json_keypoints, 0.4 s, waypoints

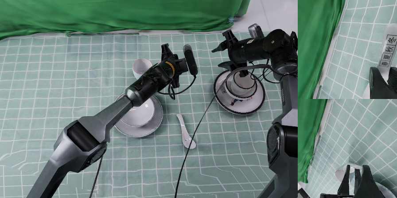R 473 -255 181, 40 42 -82, -70 -44 -57, 43. L 500 -126 109, 67 -35 -66, -74 -29 -60, 16. Camera -12 -10 885, 43 -3 -90, -1 -100 2
{"right": {"points": [424.8, -305.1, 279.3, 494.6, -240.8, 199.4, 450.7, -268.5, 163.6]}, "left": {"points": [419.6, -84.9, 188.5, 486.4, -131.6, 98.5, 513.3, -121.1, 120.4]}}

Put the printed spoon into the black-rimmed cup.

{"right": {"points": [428.7, -296.9, 274.4, 495.9, -229.9, 194.7, 450.2, -253.6, 160.3]}, "left": {"points": [420.3, -101.3, 171.8, 497.8, -152.7, 95.4, 512.0, -145.3, 107.4]}}
